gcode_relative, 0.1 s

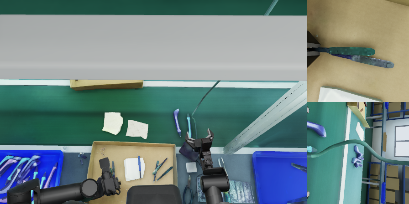R 462 -233 125, 95 13 -27, 14 -99 2, 107. L 169 208 34, -1 1 -100, 32 -95 -2, 6. Camera 67 -5 1356, 41 1 -91, 1 -100 0

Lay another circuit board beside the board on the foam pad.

T2 G91 G1 X4.0 Y-8.2 Z3.6 A-0.3 B-0.2 C-0.4 S0.0
